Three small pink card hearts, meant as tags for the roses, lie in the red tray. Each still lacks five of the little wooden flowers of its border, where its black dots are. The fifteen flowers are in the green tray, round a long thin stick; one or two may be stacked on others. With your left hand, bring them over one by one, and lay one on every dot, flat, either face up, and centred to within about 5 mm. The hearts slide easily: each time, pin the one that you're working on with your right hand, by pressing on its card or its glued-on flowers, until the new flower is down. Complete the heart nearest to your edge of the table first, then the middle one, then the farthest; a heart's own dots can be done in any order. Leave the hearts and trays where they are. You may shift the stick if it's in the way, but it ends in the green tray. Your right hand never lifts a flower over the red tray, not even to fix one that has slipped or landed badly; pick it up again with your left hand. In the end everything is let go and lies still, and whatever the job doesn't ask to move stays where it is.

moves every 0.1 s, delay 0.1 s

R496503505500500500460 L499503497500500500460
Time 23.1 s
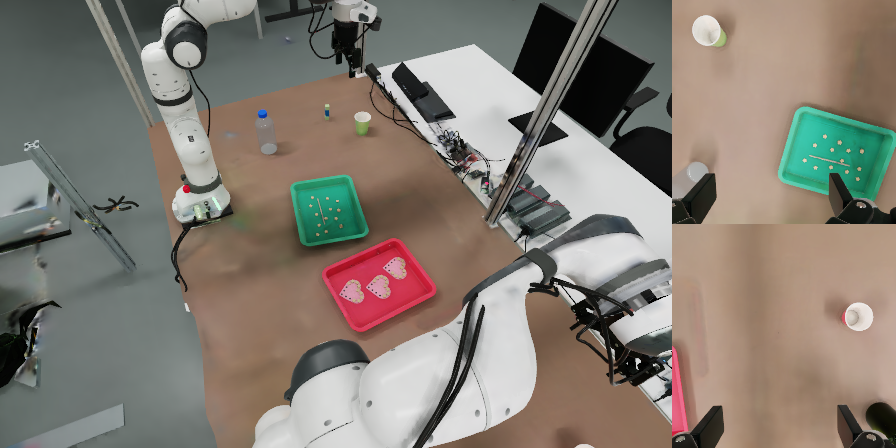C553 R622681314504600504539502408087e508632272 L510681548500600501549501413087e398631512

R492505510500500500460 L498505494500500500460
R480513524500504501460 L496513486500495500460
R469519537500507503460 L494520478500490499460
R455527551500511504460 L490529465500485499461
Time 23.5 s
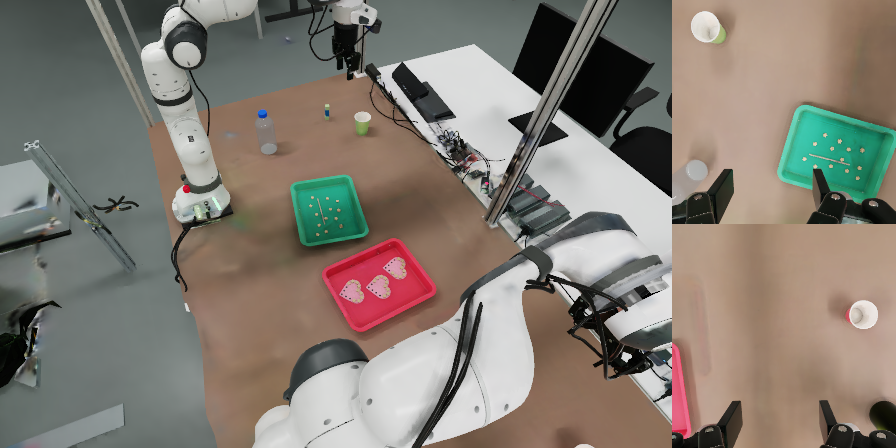C553 R619683319502600504537503407053e507632273 L509684547499600500551501414055e397631511

R446531560500514504460 L486536456500481499470
R440533564501517505460 L481542448500478498479
R438534564501518505468 L478546446500476498489
R438534562501520506478 L476548445501473498500
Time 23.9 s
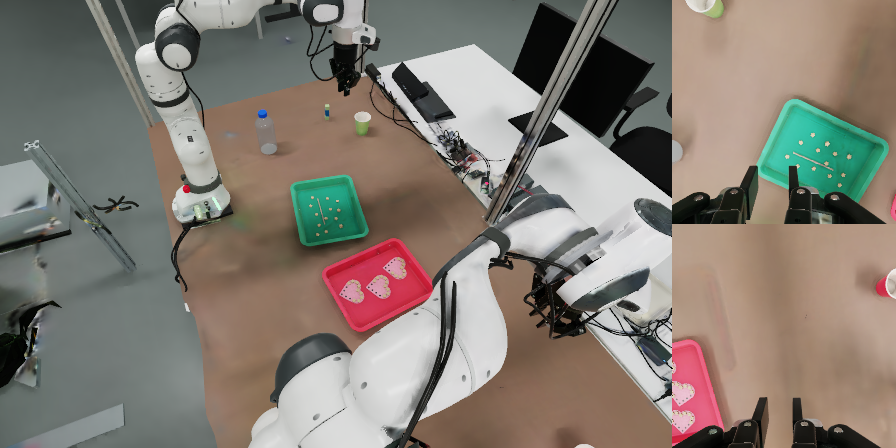C553 R603693339496600503524504403012e504632275 L507696534498600500567501426025e392630508

R438534561501521506488 L475548446501471498500
R439534561501523507500 L475548446501470497500
R440534562502523507500 L476548447500469497500
R441534562502524508500 L476548448500469497500
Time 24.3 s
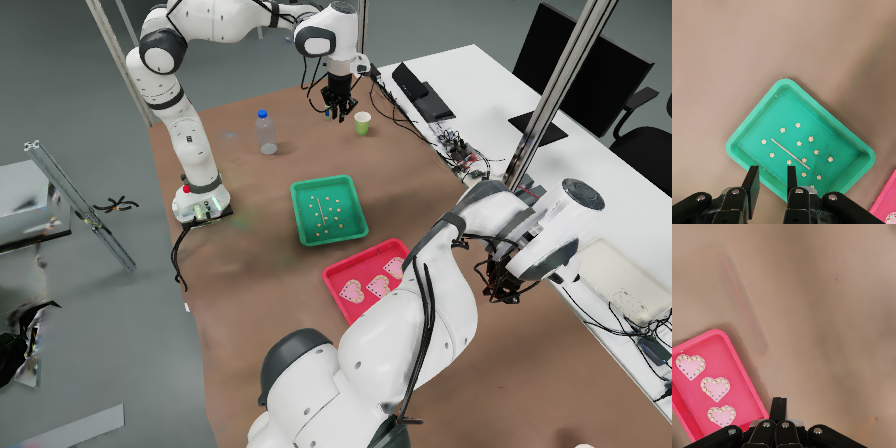C553 R585703359489599504504504400000e502631278 L502711517497600500585502447025e386629503

R443535564501524508500 L477547449501468497500
R444536565501524509500 L478547450501469497500
R445537566501523509500 L479546449501469497500
R446537567501522509500 L480544451500470497500
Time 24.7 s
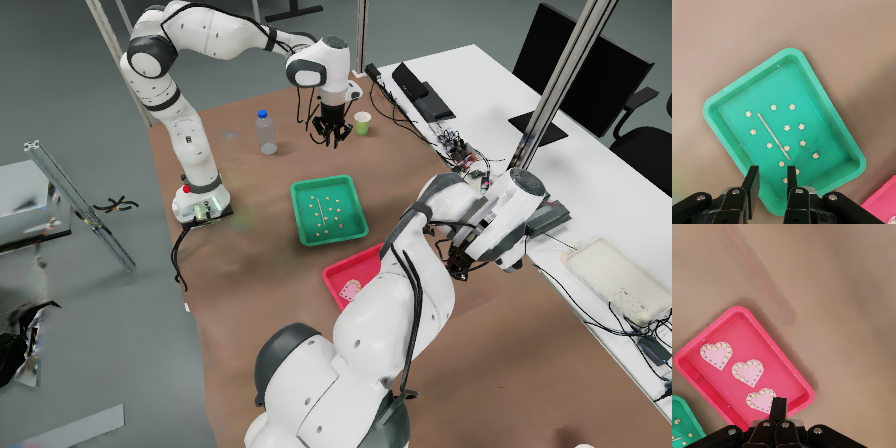C553 R567713379482598507482504402000e502632283 L497726502498600500597502475025e382629499

R446537567501522508500 L481542453500471497500
R449535564500520508500 L483537459500473498500
R451532561500519508500 L485533464501475498500
R459527552501517507500 L489526471501478498500
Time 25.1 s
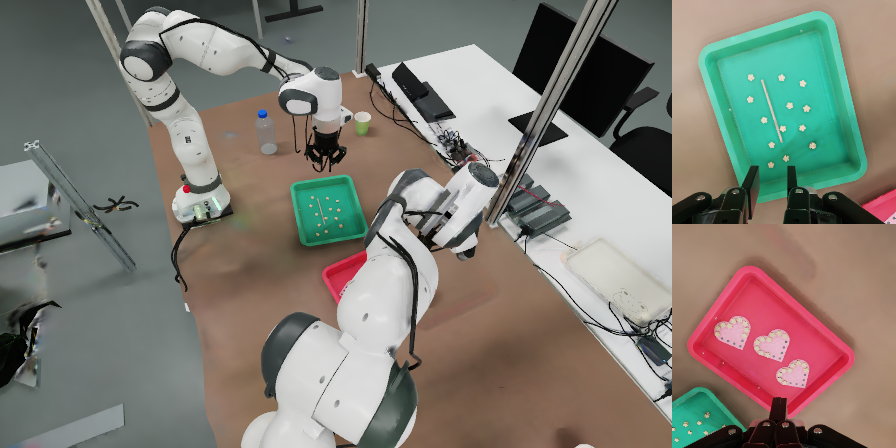C553 R550724398476597511463501407000e504635289 L492739488498600500600502502025e381629497

R467521546501516506500 L492521475500480497500
R478513534501512505500 L496515481499486498500
R486507525501508503500 L498510486499491498500
R493502517501505502500 L500506491499495498500
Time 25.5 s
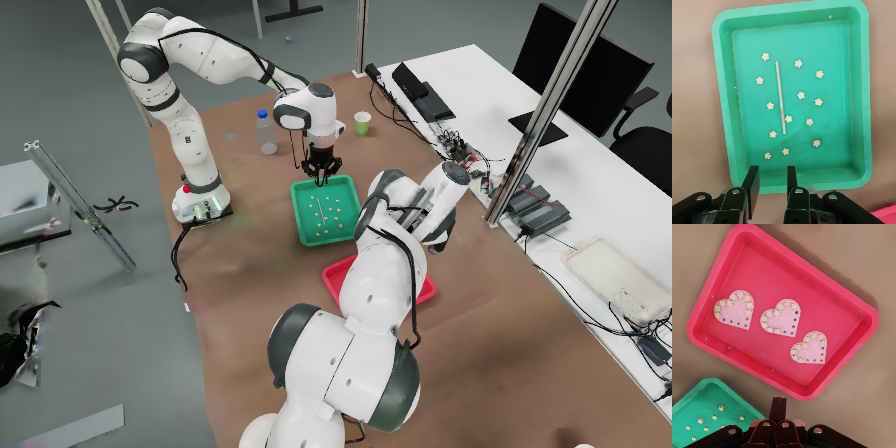C553 R541731408474596513453499412000e506637294 L489745483498600500599502517025e381629496

R498499512501503502500 L501503493499497498500
R499497508501503501500 L502501494
R500497507 L502500495
R499497506 L502500495
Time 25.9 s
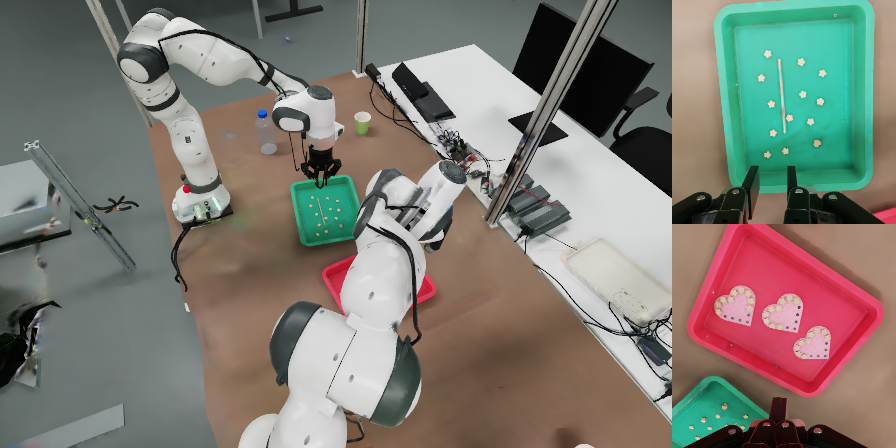C553 R540731409474596514452499412000e506638295 L489745482499600500598501518025e381629495

R499497506 L502500495
R499498506 L501500495
R499499505 L500501497
R500500503
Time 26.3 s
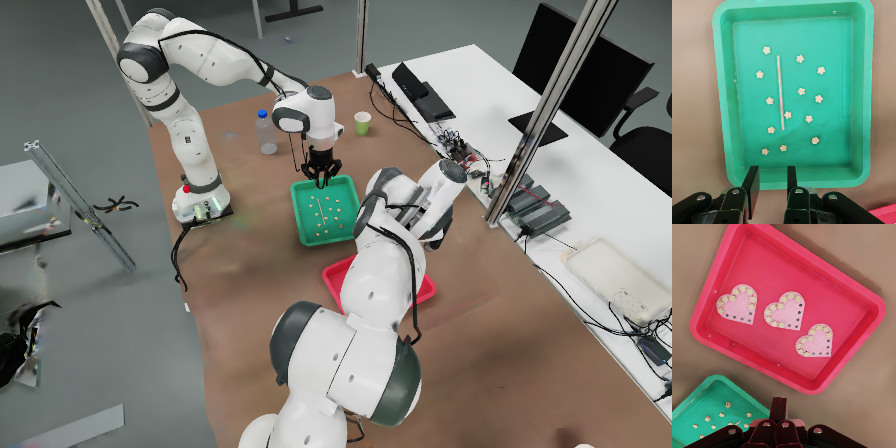C553 R540730411474595515451500413000e506638295 L490746481500600500598500519025e381629495

hold
hold
hold
hold
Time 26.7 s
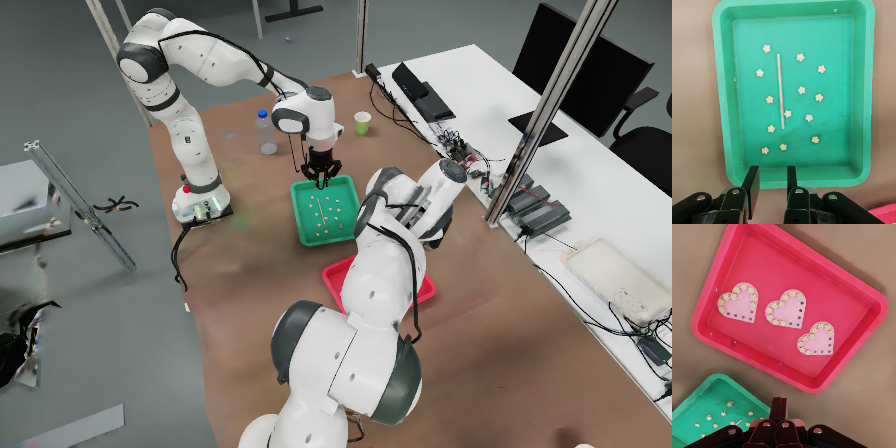C553 R540731411473595515450500413000e507638296 L490746481500600500598500519025e381629495

hold
R499501499 L499502499500502500508
R499503499 L499505498500503500508
R497508498 L498514494500512500505
R495512497 L497522491500521500500
R491519495501500501500 L496535486500530500500
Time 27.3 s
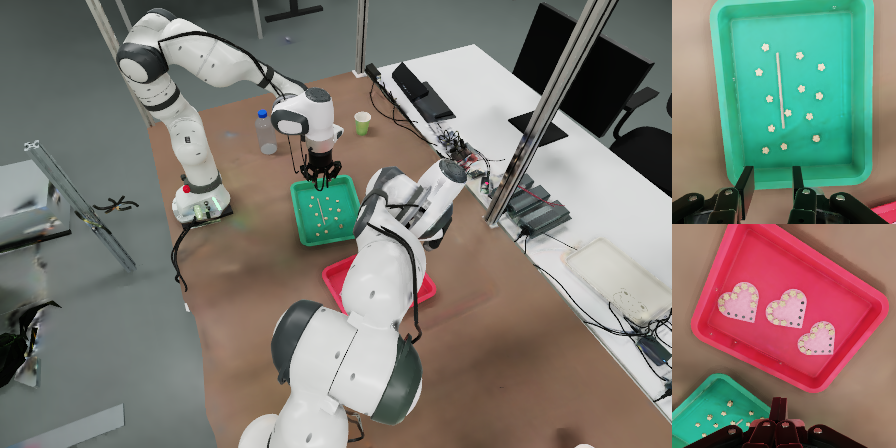C553 R540731412473595515450500413000e507638296 L489748479501600499599499513033e382629496

R488525493501500503500 L496544483501536501500
R485532490502499504500 L495554481501542501500
R484536489503498505500 L496560479501546501500
R482541488504498505500 L496564479500548501500
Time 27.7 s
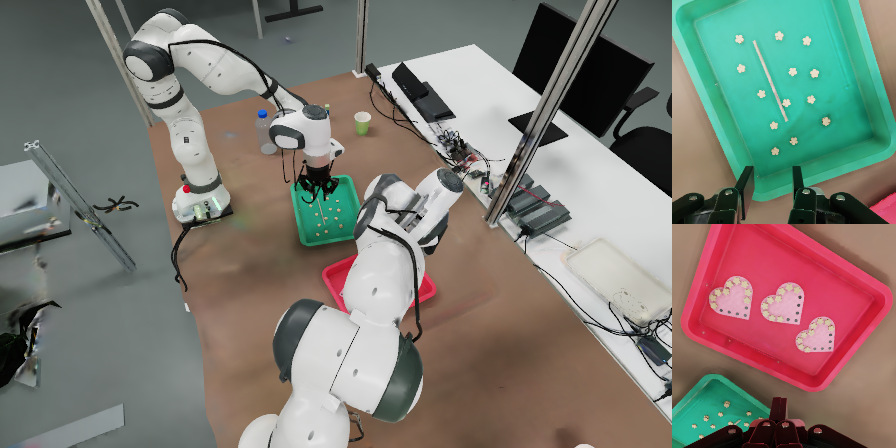C553 R537739411469594517449499414000e507639297 L487761474501600500597499476033e390630497

R480543486505498506500 L497566479500550501500
R479545485505498506500 L498564482500550501500
R479545485505497507500 L500561484500549501500
R480545485506497507500 L501554488499547501500
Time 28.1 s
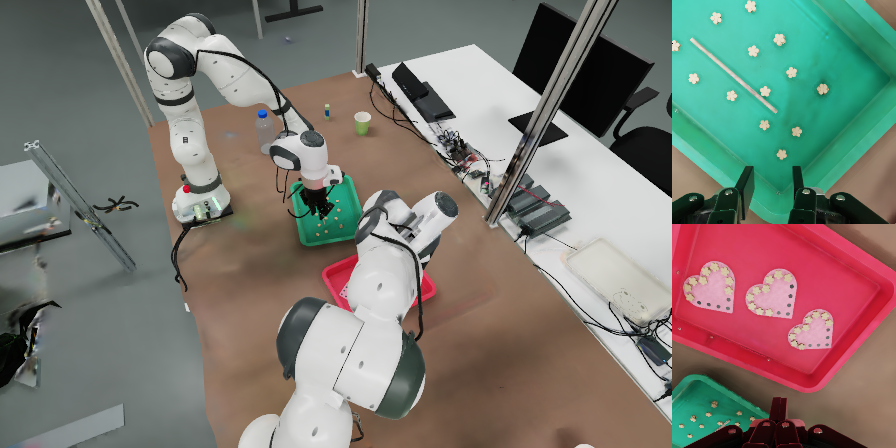C553 R531752410462590521449498414000e509640298 L485779468502600501575500434033e404633501

R481544485506497508500 L502549491499545501500
R482544486506498508500 L504540495499541501500
R483545487506498508500 L506533498500537501500
R485544488507498508500 L508524499500528501500
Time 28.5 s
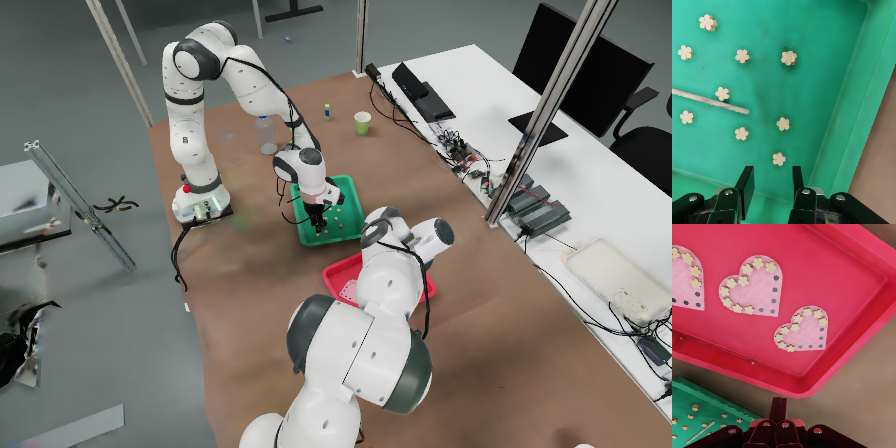C553 R526765407454585525449498414000e513643301 L483792466501600500543499410033e415638505

R486544490507498508500 L510517499500520500500
R489541491507498508500 L508513500500512501500
R491538492507498507500 L506512501501508501500
R493533494506498507500 L506511502501506501500
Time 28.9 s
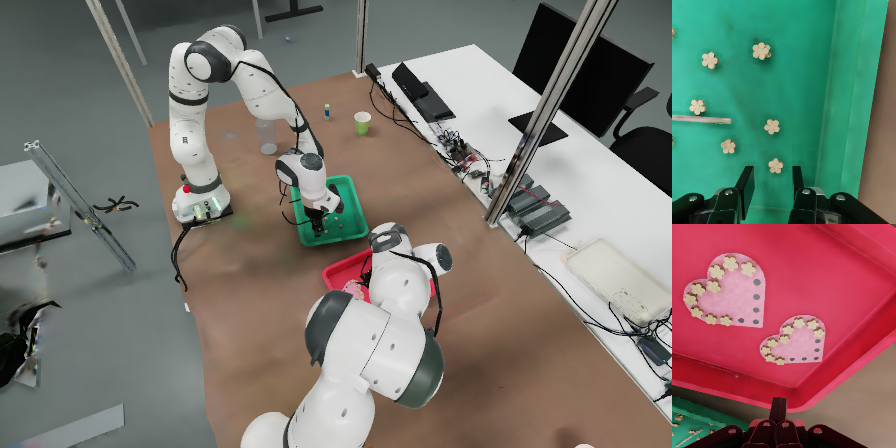C553 R523778406447579530449498414000e519648304 L483795466500600499531499405033e420640507

R493530495506498507500 L506510502501505500500
R494524497506497506500 L507509502501504500500
R496520500507498506500 L508508502501503500500
R498515502506498505500 L508508501
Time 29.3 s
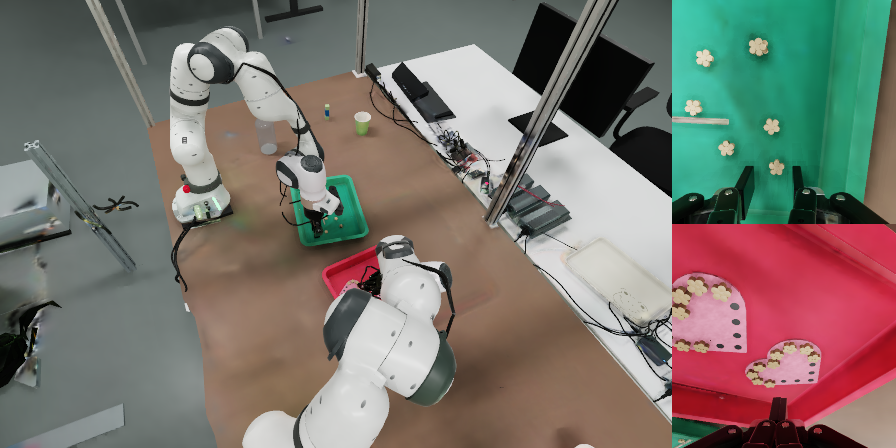C553 R521787404441574532449497414000e525653306 L483797466500600499529500404033e421641507

R499512503505498504500 L508508501
R499507503504498502500 L508508501
R498503503504498501500 L508508501
R497499503504498501500 L508506501
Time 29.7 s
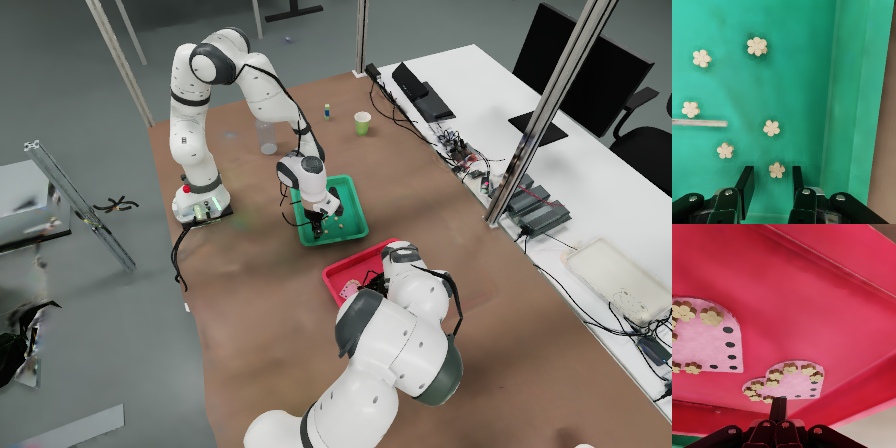C553 R521792404439572533450497414000e528656308 L483798466499600499529500404033e422642507

R498497502503498500500 L508505501
R498496501503498500500 L507504501
R499496501503498500500 L507504501
R498497500503498500500 L506504500
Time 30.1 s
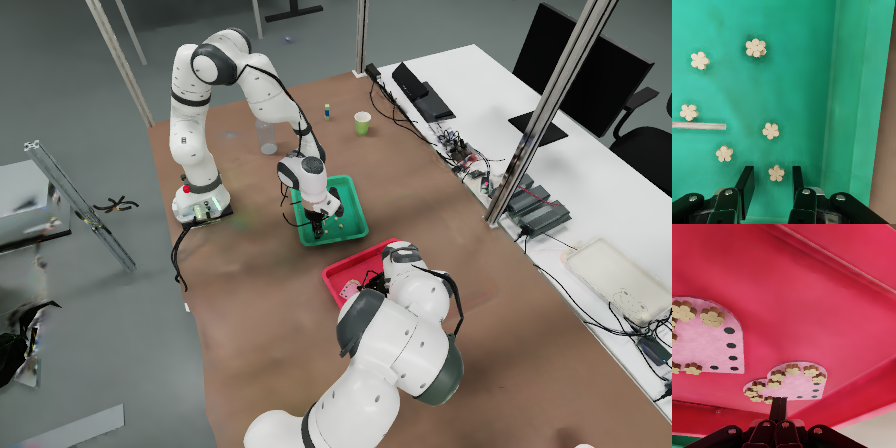C553 R521791404439571534450498413000e529657308 L484799466500600500528500404033e423642507

R499497500 L504503500
L502502500
R499500498 L500502501
R499500498 L499502501
